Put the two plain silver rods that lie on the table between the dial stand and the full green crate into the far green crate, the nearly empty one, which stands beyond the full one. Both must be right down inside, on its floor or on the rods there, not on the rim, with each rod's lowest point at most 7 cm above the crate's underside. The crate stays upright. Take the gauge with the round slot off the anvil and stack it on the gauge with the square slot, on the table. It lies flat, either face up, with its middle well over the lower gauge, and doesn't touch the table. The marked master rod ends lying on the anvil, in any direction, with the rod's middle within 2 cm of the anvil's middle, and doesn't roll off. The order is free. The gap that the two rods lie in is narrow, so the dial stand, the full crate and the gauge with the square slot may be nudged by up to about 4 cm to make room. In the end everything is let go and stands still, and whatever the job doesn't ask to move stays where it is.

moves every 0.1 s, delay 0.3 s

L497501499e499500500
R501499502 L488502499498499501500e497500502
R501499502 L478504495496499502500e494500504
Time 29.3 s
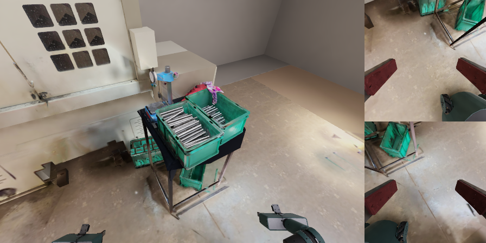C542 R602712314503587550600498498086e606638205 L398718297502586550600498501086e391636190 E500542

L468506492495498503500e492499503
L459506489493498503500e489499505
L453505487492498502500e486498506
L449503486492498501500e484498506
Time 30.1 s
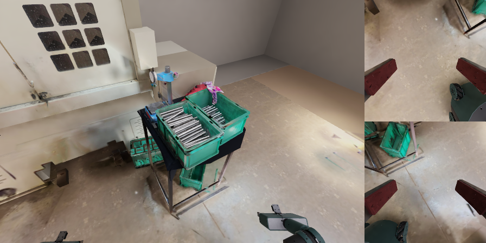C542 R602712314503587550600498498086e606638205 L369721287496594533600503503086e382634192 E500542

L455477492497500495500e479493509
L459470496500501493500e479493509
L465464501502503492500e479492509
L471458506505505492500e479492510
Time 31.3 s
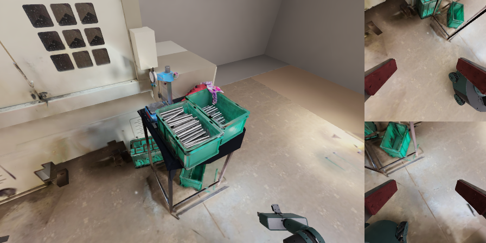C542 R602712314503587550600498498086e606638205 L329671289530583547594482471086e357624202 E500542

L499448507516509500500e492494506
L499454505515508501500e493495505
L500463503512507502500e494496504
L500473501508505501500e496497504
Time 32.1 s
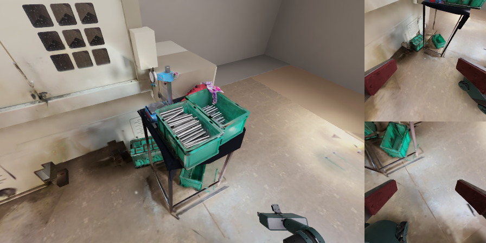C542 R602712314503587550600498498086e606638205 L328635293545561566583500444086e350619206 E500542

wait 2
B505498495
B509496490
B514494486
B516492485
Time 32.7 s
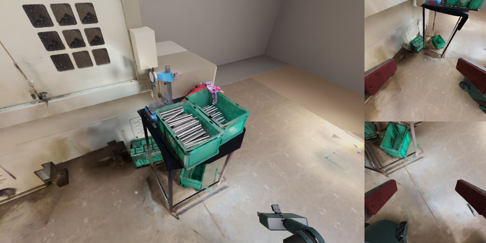C542 R602712314503587550600498498086e607638206 L328634294545560566583500444086e350619208 E500542

B517491484
B517491484
B517491484
B517491484
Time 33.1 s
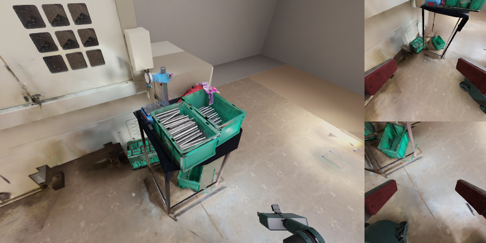C542 R605708318503587550600498498086e609634209 L331630297545560566583500444086e353615210 E500542

B517492483
B517492483
B517492484
B517491484
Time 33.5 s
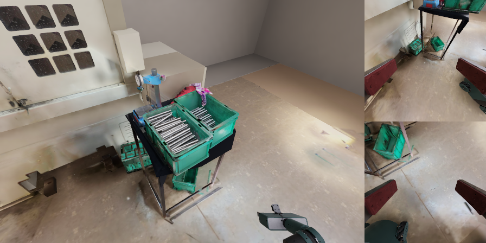C542 R605713318503587550600498498086e610639210 L331635298545560566583500444086e353620210 E500542

B517491484
B517491484
B517491483
B517492483
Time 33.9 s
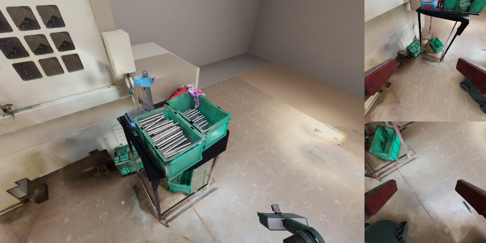C543 R600711312503587550600498497086e603637204 L325633293545560566582500443086e346618205 E500542

B517492484
B516492484
B516492484
B516491484
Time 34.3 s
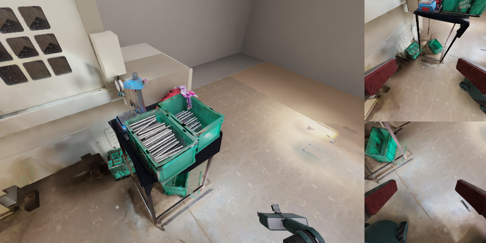C543 R606711317503587550600498498086e610637208 L331633296545560566583500444086e353618208 E500542

B517491484
B517491484
B517492484
B517492483
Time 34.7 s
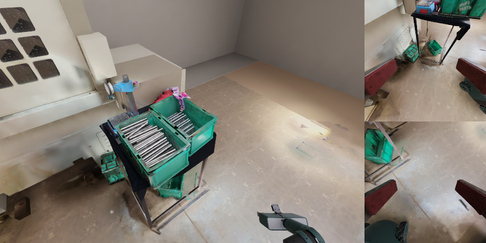C542 R605710317503587550600498498086e609636209 L331632297545560566583500444086e352616209 E500542

B517492483
B517492484
B517491484
B517491484
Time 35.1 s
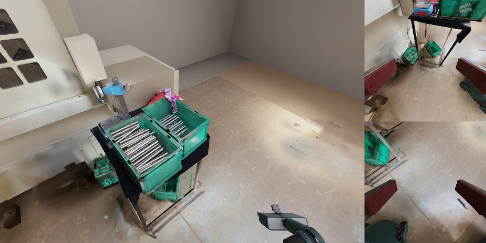C542 R607709317503587550600498498086e611635209 L332631296545560566583500444086e355616208 E500542

B517491484
B517492483
B517492484
B517492484
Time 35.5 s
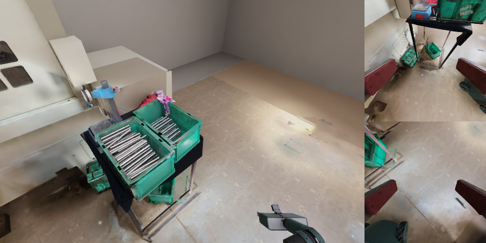C542 R604710317503587550600498498086e607636209 L329632297545560566583500444086e351617209 E500542

B517492484
B517492483
B517492483
B517491484
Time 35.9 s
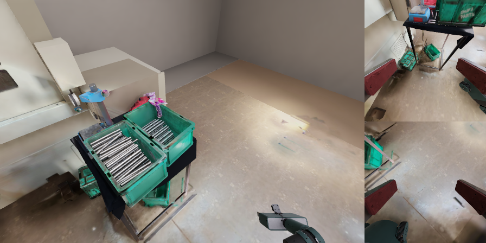C542 R605714313503587550600498498086e610640205 L331636292545560566583500444086e353621204 E500542

B517491484
B517491484
B517492484
B517492484
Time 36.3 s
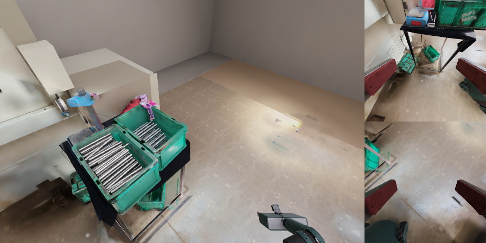C542 R605709315504587550600498496086e608635207 L331631298546560565582500443086e351616211 E500542

B517492483
B517492483
B517492484
B517492484
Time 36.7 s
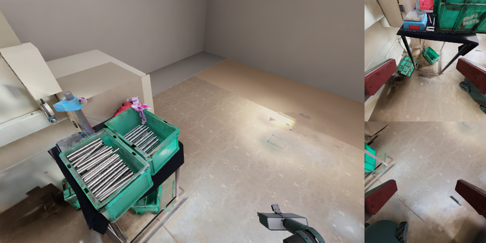C542 R603710317502587550600498499086e609636209 L329632293544560567583500445086e352617206 E500542

B517492484
B517492483
B517491483
B517491483
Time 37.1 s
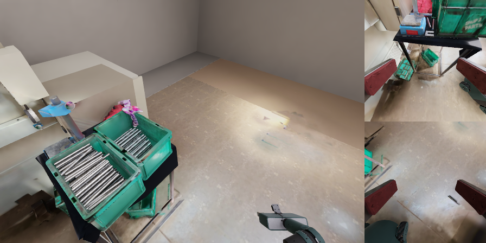C543 R605711317503587550600498498086e609637208 L330633295545560566583500444086e352618208 E500542

B517491484
B517492484
B517492484
B517492484
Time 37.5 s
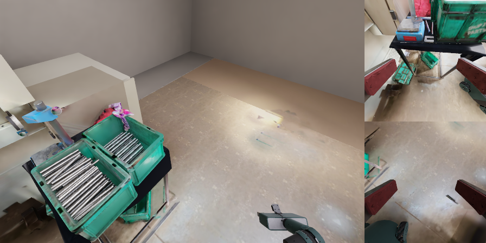C542 R605709318503587550600498498086e609635209 L331631297545560566583500444086e352616210 E500542

B517492484
B517492484
B517492483
B517492484
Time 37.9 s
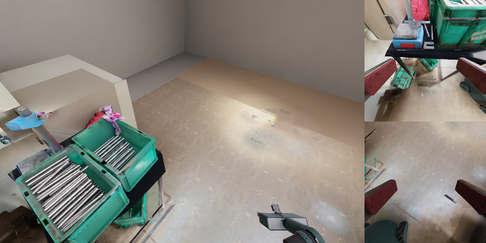C543 R603712315503587550600498497086e607638206 L329634296545560566582500443086e350619208 E500542

B517492484
B513494488
B508496493
hold
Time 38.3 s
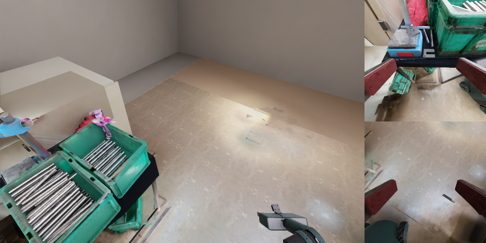C543 R611710315503587550600498498086e616636207 L337632293544560566583500444086e359617205 E500542

hold
hold
hold
hold
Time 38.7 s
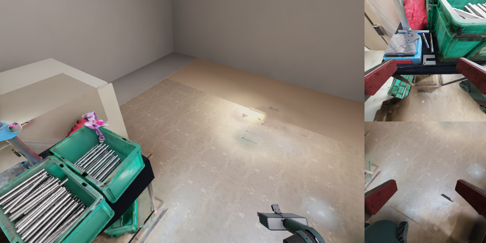C542 R602709317502587550600498499086e608635209 L328631292544560567584500445086e351616205 E500542

E790508
E790508
E745503
E674501
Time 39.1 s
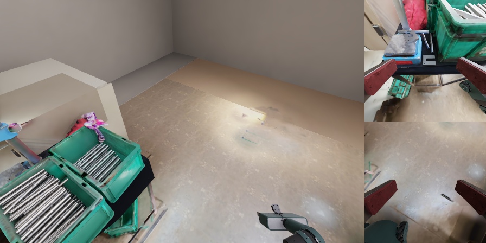C542 R602709317502587550600498499086e608635209 L328631292544560567584500445086e351616205 E519542

E602501
E531500
hold
hold
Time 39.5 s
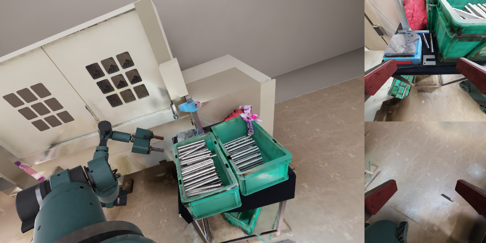C533 R626711209539587530564498423086e547637135 L432633403579560509512500401086e380618330 E553543

hold
L500500500500500500460
L500500500500500500460
L501500500500500500460
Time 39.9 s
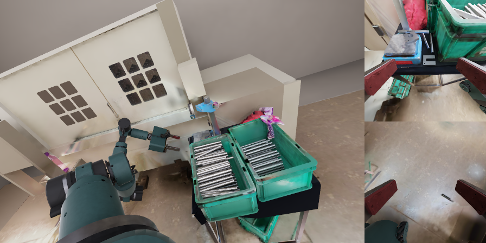C531 R615710192543587525553498415086e527636129 L447632409580560499499500400086e386616343 E558543

L501500500500500500464
L500500500500500500477
L500500500500500500492
hold
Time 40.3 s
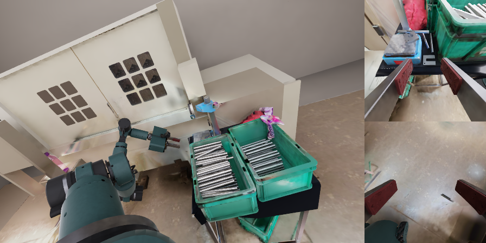C531 R615710192543587525553498415086e527636129 L447632409580560499499500400025e386616343 E558543

hold
hold
hold
hold
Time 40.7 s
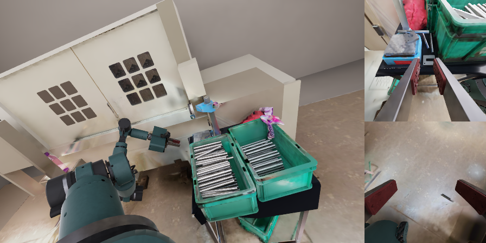C531 R615710192543587525553498415086e527636129 L447632409580560499499500400018e386617342 E558543

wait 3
L508505498500501497500e500502498
L526516494501504490500e501506492
L543528489501506483500e502510486
L551537485499503479500e503512482
L547541485498498481500e503512480
L535539487497495486500e503510482
L521526491498496492500e502506488
